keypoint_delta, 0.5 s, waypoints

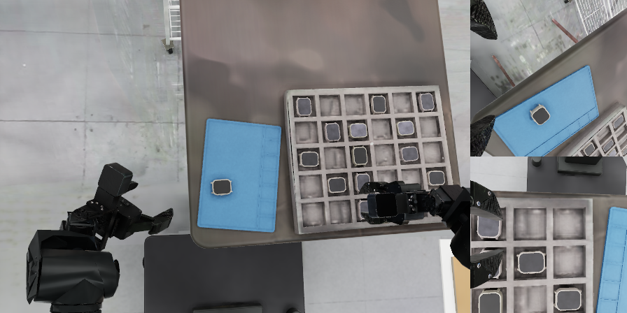R 460 933 3, -20 98 -1, -8 -1 100, 44. L -47 934 20, 51 81 29, 78 -29 -55, 99. Camera 843, 14 98 12, 99 -14 0

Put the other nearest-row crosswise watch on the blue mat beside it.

R592511489503501504504501495 L500500500500500500500500500
